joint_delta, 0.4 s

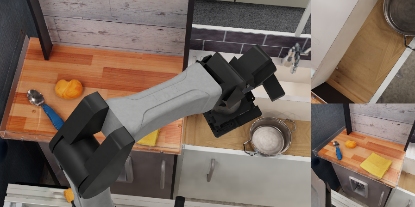R joints -48 93 72 -52 -8 12, 238 -212 188, 31 -13 -94, -82 -54 -19, 58. Camera -203 -152 1128, 44 5 -90, 11 -99 0

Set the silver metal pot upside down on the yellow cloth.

R439579541579568354499
